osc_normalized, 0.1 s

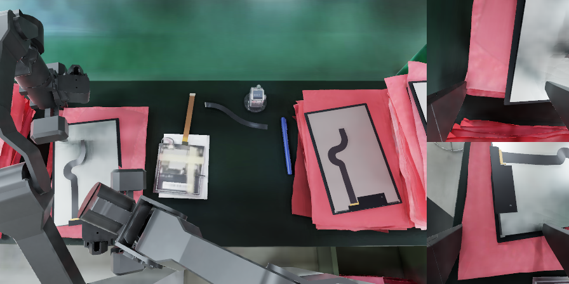R 203 228 37, 20 52 -83, 97 3 25, 86. L 405 369 53, -19 4 -98, -95 -24 18, 86. Camera 134 36 680, 33 0 -94, 0 -100 0

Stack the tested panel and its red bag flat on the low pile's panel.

[0.001, 0.032, -0.019, -0.002, 0.001, 0.004, -1.00, -0.001, 0.032, -0.022, 0.006, 0.003, -0.013, -1.00]
